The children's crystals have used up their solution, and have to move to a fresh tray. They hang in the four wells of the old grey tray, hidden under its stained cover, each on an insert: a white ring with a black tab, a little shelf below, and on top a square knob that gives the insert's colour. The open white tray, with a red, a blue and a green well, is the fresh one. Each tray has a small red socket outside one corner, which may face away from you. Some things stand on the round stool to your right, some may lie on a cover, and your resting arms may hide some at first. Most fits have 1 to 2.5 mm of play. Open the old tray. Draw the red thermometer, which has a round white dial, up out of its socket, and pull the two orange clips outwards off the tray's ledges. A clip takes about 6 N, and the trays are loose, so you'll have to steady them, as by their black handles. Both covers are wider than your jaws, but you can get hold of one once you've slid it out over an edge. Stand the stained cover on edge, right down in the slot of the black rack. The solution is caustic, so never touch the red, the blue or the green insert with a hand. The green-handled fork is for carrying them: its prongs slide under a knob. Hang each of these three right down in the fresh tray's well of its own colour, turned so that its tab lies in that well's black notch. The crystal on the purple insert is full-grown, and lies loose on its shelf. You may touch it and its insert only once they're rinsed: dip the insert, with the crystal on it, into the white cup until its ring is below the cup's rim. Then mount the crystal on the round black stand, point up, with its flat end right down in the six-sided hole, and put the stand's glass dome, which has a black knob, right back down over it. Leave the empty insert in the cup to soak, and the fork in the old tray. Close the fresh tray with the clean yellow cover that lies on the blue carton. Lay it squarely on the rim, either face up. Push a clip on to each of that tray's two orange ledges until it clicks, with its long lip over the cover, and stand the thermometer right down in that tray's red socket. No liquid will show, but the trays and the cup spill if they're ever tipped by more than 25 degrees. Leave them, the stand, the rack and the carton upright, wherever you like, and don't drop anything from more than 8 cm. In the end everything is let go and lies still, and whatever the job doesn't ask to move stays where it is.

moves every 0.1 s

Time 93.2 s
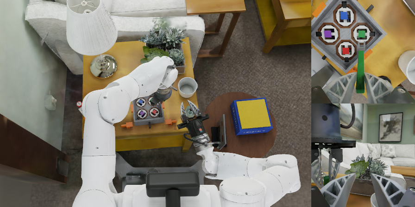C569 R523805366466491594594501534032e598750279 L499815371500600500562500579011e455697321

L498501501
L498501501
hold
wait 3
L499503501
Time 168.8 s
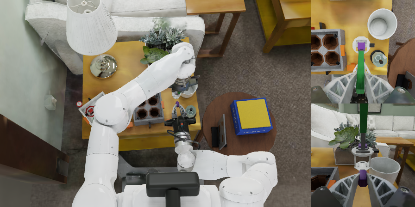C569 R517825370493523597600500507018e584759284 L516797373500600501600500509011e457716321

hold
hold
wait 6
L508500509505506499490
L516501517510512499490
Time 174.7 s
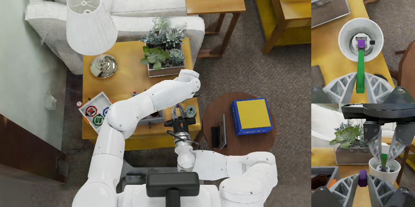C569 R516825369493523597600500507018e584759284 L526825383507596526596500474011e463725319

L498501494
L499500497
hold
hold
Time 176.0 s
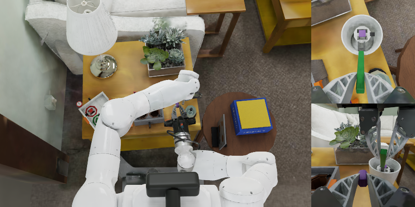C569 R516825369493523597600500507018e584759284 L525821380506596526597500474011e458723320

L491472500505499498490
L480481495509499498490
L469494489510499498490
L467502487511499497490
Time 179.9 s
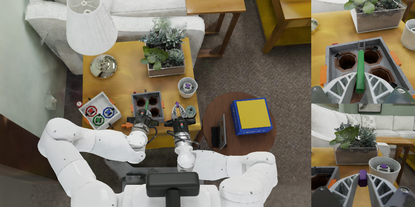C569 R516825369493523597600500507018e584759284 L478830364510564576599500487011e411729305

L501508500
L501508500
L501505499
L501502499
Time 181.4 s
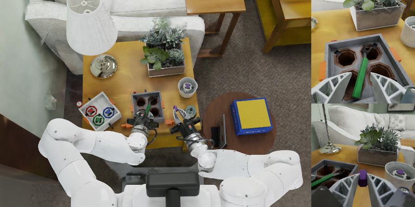C569 R514819362459524588591501542018e600745282 L478830361511564576599500486030e410729304

R510485493501483499500 L498475480499501498500
R509485492501483498500 L500478482499501497500
R508485492501483498500 L505481487497502490500
R508485493501483499500 L510485490494503484500
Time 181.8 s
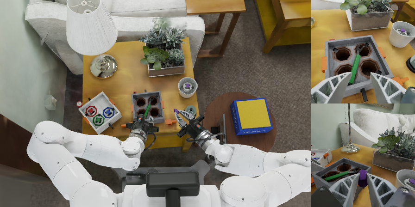C569 R515814356437524574576501565018e608734279 L480822354520566573598489483030e403724300

R508485493500482499500 L508486496494503483500
R509486493500483499500 L509486498495503483500
R509485494501483499500 L509487498494502483500
R507486493501483498500e505482504 L509488497494502482500
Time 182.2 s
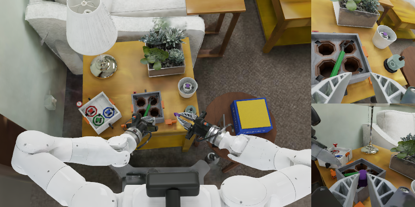C569 R516809351419525553556502583018e612727278 L486818351541564565591462481030e394720291

R507485494501483499500e503484506 L509488498495503482500
R505482496502482499500 L506491498494503483500
R506484497502482499500 L507491497494503484500
R505485494501482499500 L508490498494502484500
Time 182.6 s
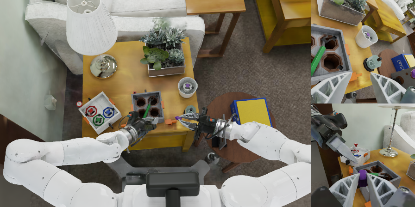C569 R517804345408526530531501595018e613722281 L490813349560556557577439480030e390719285

R503490500501490500500 L509491497493503483500
R501495505 L509491497494503483500
L508492497494503483500
L509492495493503483500
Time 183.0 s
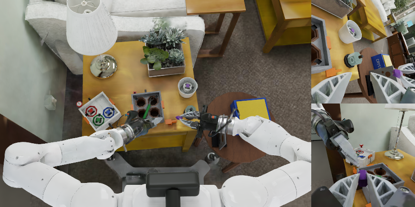C569 R517802346407526525526500597018e612722282 L495809347576544549557420484030e389721283

L509492496493503483500
L511492496494503483500
L510493496494503483500
L511493494493504483500e510511512
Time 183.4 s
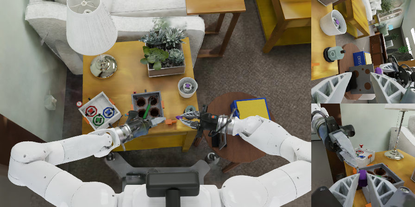C569 R518802346407526525526500597018e612722282 L499805345586529543537408488030e391725285

L510494495494503484500e511511512
L508496495495503488500
L506498496495502490500
L504498499498501494500
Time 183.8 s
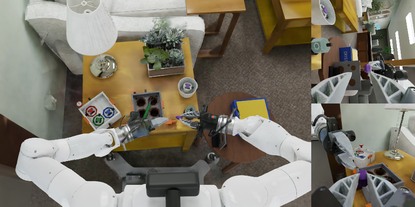C569 R518802346407526525526500597018e612722282 L503802344592514537517402495030e395729289

L504498499498501495500
L504496498498501494500
L504496499498501494500
L504496498497502494500
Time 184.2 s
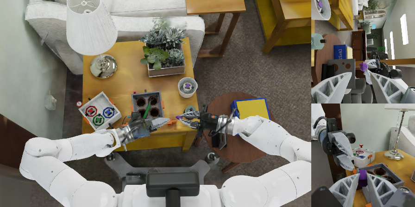C569 R518802346407526525526500597018e612722282 L504801343593508536510401497030e397731290

L504496499497502493500
L504497500498501494500
L502499500
hold
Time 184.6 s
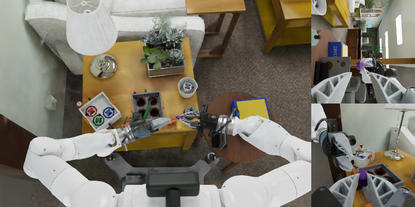C569 R518802346407526525526500597018e612722282 L506800342594502534503400499030e399734291

hold
hold
L509501504500499498500
L516502506500499497500
L514502502
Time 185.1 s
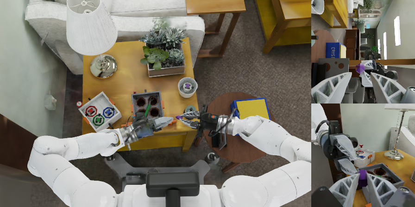C569 R518802346407526525526500597018e612722282 L509801343594500534500400499030e401736292

L510502503501499498500
L510502504501499498500
L511501502500500498500
L509500503
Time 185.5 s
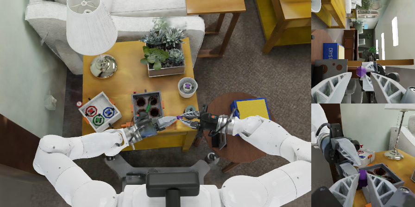C569 R518802346407526525526500597018e612722282 L513801345594497535498400499030e404739294

L508500503
L506500502
L506500502
L506500503
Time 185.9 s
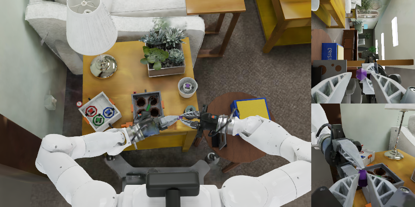C569 R518802346407526525526500597018e612722282 L515801345594497535498400499030e406740295

L506499503
L503500502
hold
L500500501500500500495
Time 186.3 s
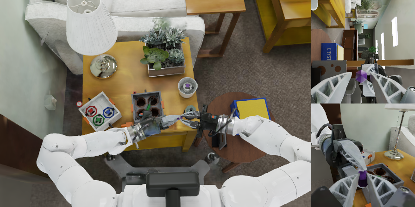C569 R518802346407526525526500597018e612722282 L516801346594497535498400499029e406740295

L500500501500500500495
L500500500500500500490
L501499500500500500490
L501499500500500500490
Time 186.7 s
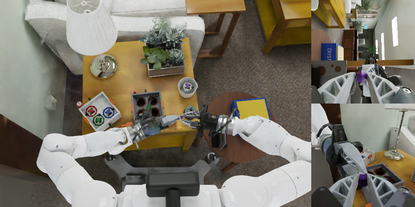C569 R518802346407526525526500597018e612722282 L516801346594497535498400499017e406740295

L500499500500500500491
L500500500500500500492
L500500500500500500495
L500500500500500500495
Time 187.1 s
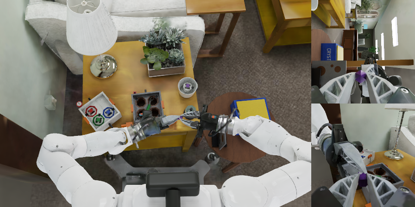C569 R518802346407526525526500597018e612722282 L516801346594497535497400499015e406740295

L500500500500500500505
hold
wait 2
R500500500500500500515
R500500500500500500515
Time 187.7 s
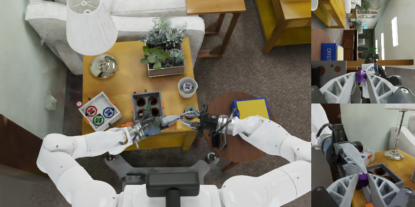C569 R518802346407526525526500597026e612722282 L516801346594497535497400499015e406740295

R500500500500500500510
hold
hold
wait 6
R514497496
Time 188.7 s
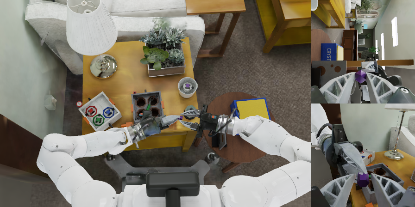C569 R518801346406525524525500597032e612721282 L516801346594497535497400499015e406740295

R528493492
R524496496
R523502501500501496500
R525505502499500494500
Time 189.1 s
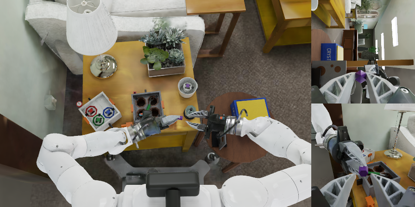C569 R526800344407528524525500597032e614719279 L516801346594497535497400499015e406740295

R524516512498499489500
R517525521497498485500
R508519519499497488500
R507518520499496488500
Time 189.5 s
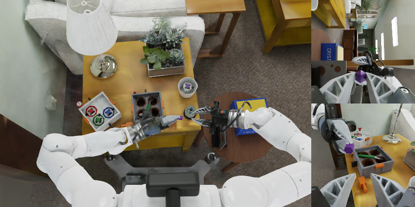C569 R533809350413545520522499598032e613718282 L516801346594497535497400499015e406740295

R510525521497496485500
R507520520498497488500
R505519519499497489500
R508523518498497487500
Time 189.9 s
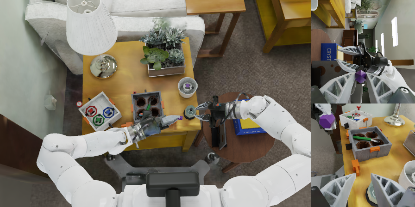C569 R537818358422561515518499598032e609719289 L516801346594497535497400499015e406740295

R507520518498497488500
R502511511499498494500
R502510508499498495500
R505512507498499494500
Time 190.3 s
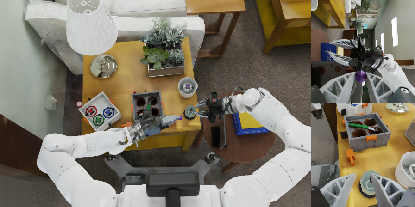C569 R538823362427568512516499599032e605720294 L516801346594497535497400499015e406740295

R505511509499499494500
R504509507499498495500
R503508505499499495500
R502507505499499496500
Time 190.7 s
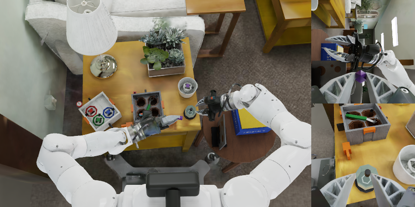C569 R540826365433573510514500599032e602721298 L516801346594497535497400499015e406740295

R502506504500499497500
R503506503500500497500
R504506503499500497500
R504505504499500497500e494497508
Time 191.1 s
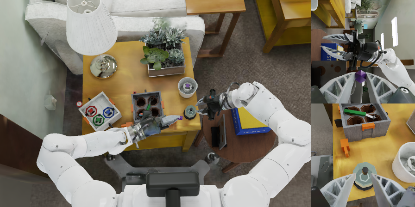C569 R540829366435576509513500599032e601721300 L516801346594497535497400499015e406740295

R503504503
R501500503
R501499503
hold
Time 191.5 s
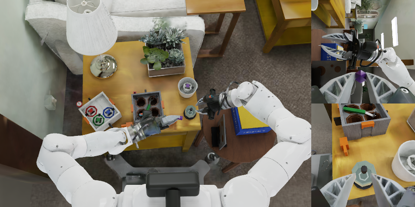C569 R540829367436576508513500599032e600720301 L516801346594497535497400499015e406740295

hold
R502501500
R502501500
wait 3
R496508502
R491513502
R489513500
R490511499
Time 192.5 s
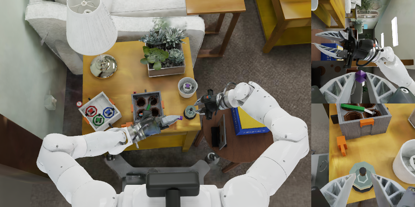C569 R538832368436577509513500599032e597722303 L516801346594497535497400499015e406740295

R492509500
R492508500
R493507500
R495505500
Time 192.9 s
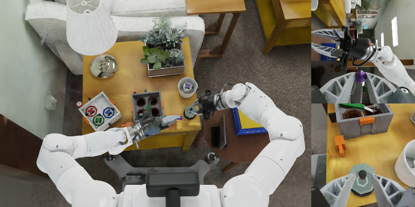C569 R536835368437577509513500599032e595725304 L516801346594497535497400499015e406740295

R495504500
R496504500
R495505500
R495505500
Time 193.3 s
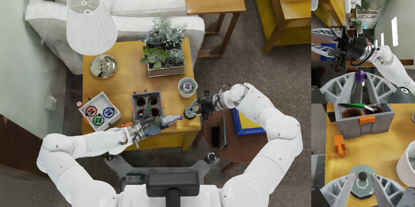C569 R535837368437577509513500599032e594726305 L516801346594497535497400499015e406740295

R496503500
R497501499
R499500500500499500492
R499500500500499500492
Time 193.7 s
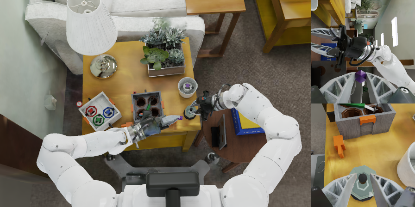C569 R534838368437577509513500599027e593726305 L516801346594497535497400499015e406740295

R499500499500500500484
R499500499500500500485
R499500499500500500488
R500500500500500500491
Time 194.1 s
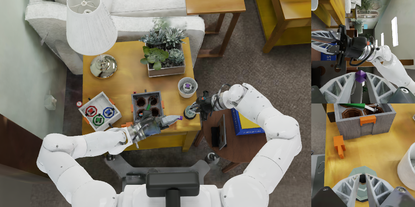C569 R534837368436577509513500599013e593726305 L516801346594497535497400499015e406740295

R500500500500499500495
R500500500500499500495
R499500500500500500495
hold
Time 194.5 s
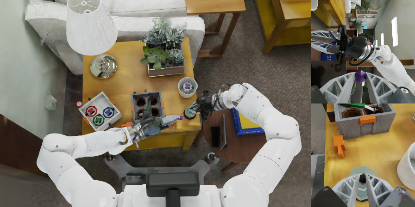C569 R534837368437577509513500599013e593726305 L516801346594497535497400499015e406740295

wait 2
R499497499 L503507504502500507500
R500494499 L507513507505501514500
R500492501 L508512509507502517500
R501492501 L508511510507501517500
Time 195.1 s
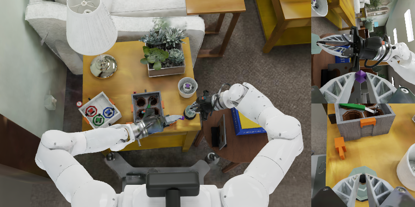C569 R534836368437577508513500599013e595724304 L519808349593514534518402492015e406736298

R501481501 L507511510506501517500
R501470501 L508511509506502516500
R515470502 L509510510507502516500
R528476503 L509510509506502516500
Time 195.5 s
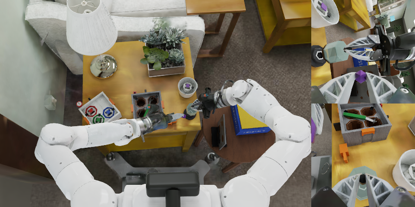C569 R536826368436577508513500599013e599720302 L521814353587534535541410484015e408731302

R526487502 L507504505504501510500
R526491502 L506503505504501508500
R531491500 L505509505504501510500
R537491501 L507508505504501511500
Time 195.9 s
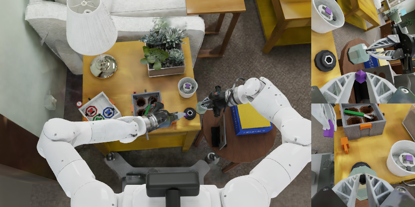C569 R548822368436577508512500599013e602717299 L523817355582545536554418480015e411728305

R522495502 L508509506505502513500
R508498501 L509511508506502516500
L510511509506502517500
L511511508506502516500
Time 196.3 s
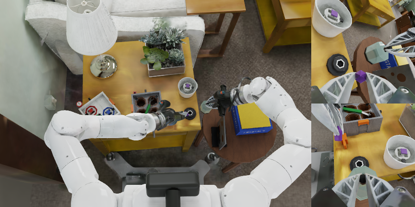C569 R551822368437577509513500599013e603717298 L525822358572558538569432474015e417725310

L510512509507502516500
L509513509507502517500e534489517
L509512510506502517500e537489516
L510512510506502517500
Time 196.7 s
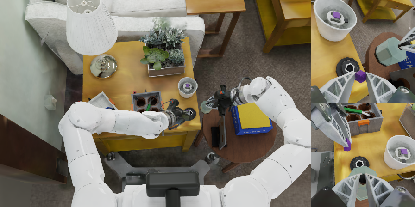C569 R551821368437577509513500599013e603717298 L529829362554572543584456467015e431721317

L509513511507502517500
L510513509506502517500
L509513509506502518500
L510513510507502517500
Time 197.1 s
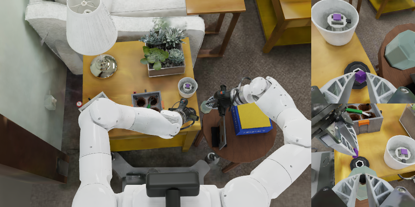C569 R551821368437577509513500599013e603717298 L532835366536580549591482463015e447721320

L509513509506502515500
L507513505504502512500
L505511504503501509500
L502510502501500505500
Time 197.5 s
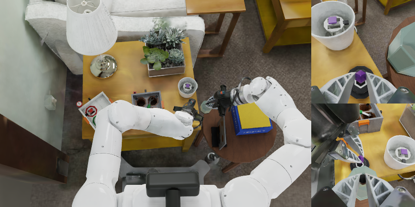C569 R551821368437577509513500599013e603717298 L534839369524582552592498461015e459723320

L501509500
L499509499
L500508499
L500507499
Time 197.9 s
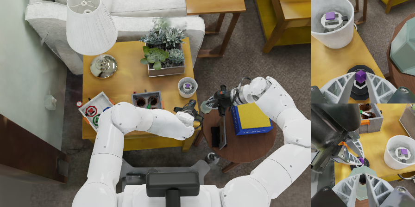C569 R551821368436577509513500599013e603717298 L534842369524582552592499461015e461725319

L500507499501500501500
L500507499
L500505499
L499502500
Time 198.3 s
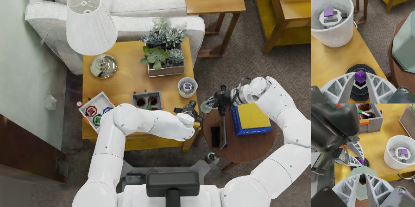C569 R551821368436577509513500599013e603717298 L534844369523582553592500461015e462727318

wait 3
L499501499
L499502498
L498503497
L498503497
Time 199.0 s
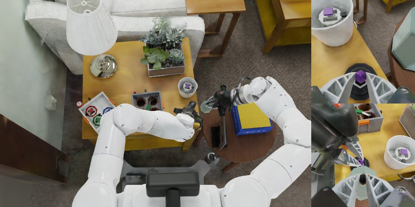C569 R551821368436577509513500599013e603717298 L534844368523582553592500461015e462727318

L498502498
L498501499
hold
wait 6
L500501500
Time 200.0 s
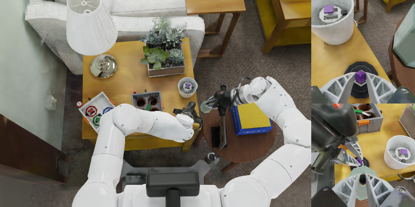C569 R551821368436577509513500599013e603717298 L534845368523582553592500461015e461727318

L500502500
L500503501
L501502501
L501502500
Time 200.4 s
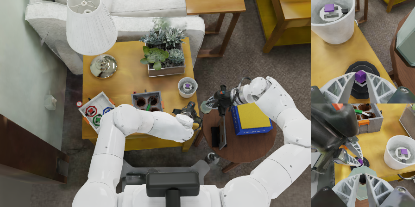C569 R551821368436577509513500599013e603717298 L533846368523582553592500461015e462728318

L501502499
L501503499
L501503500
L501504500
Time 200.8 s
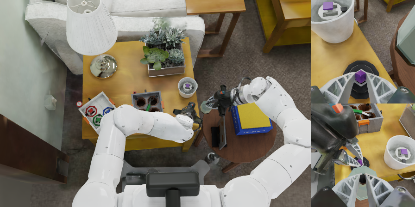C569 R551821368436577509513500599013e603717298 L533847368523582553592500461015e462729318

L501505500
L501505499
L501505499
L500500500
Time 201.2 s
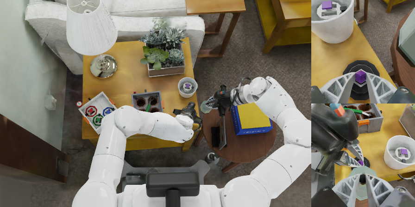C569 R551821368436577509513500599013e603717298 L534847368523581554592500461015e462729317

L500500500
L500499500
hold
hold
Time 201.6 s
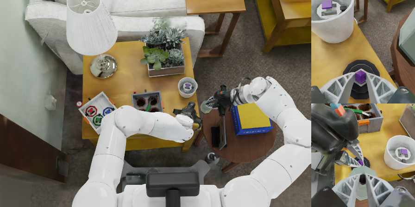C569 R551821368436577508513500599013e603717298 L533847368523582553592500461015e462729318

hold
R497509498 L500500500500500500515
R494518495 L501500500501500500515
R495516495 L501500500501500500510
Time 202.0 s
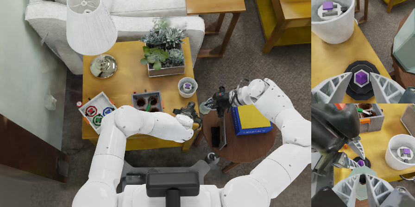C569 R550825367436577509513500599013e602718299 L533847369523581554592500461029e462729318

R498508497
L499491496
L498481494
L497473496
